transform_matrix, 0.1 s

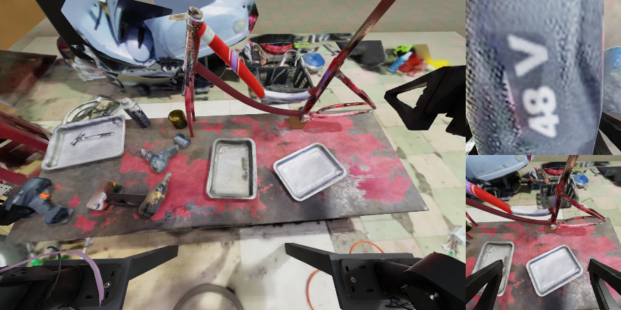R 276 -292 488, 81 0 -59, 0 -100 1, 90. L 184 813 31, 22 -5 -97, -25 -97 0, 85. Camera 103 -2 641, 44 -1 -90, -2 -100 1
right matrix: 0.588 0.001 0.809 0.276 0.009 -1.000 -0.005 -0.292 0.809 0.010 -0.588 0.488; gripper: 0.090
left matrix: 0.944 -0.245 0.221 0.184 -0.240 -0.969 -0.051 0.813 0.226 -0.004 -0.974 0.031; gripper: 0.085

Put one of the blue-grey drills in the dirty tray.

left matrix: 0.936 -0.241 0.257 0.192 -0.237 -0.970 -0.047 0.816 0.261 -0.017 -0.965 0.060; gripper: 0.044
